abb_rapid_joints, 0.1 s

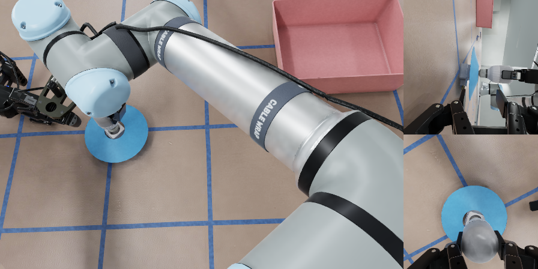R joints 129 -44 59 -106 -91 -114, 536 221 120, 1 1 -100, 46 89 1, 50. L joints -59 -143 -75 -132 47 83, 569 351 65, -25 -96 -12, -3 -12 99, 50. Camera 179 -15 798, 40 3 -91, -2 -100 -4
T_ROB_R: MoveAbsJ [128.5,-44.4,59.5,-105.8,-90.9,-114.1], vmax, fine, tool0;
T_ROB_R: g_MoveTo 49.6;
T_ROB_L: MoveAbsJ [-58.7,-143.1,-74.8,-131.6,46.7,83.3], vmax, fine, tool0;
T_ROB_L: g_MoveTo 50.3;

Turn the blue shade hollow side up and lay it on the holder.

T_ROB_R: MoveAbsJ [128.5,-44.7,59.0,-105.1,-90.9,-114.1], vmax, fine, tool0;
T_ROB_R: g_MoveTo 9.0;
T_ROB_L: g_MoveTo 50.5;
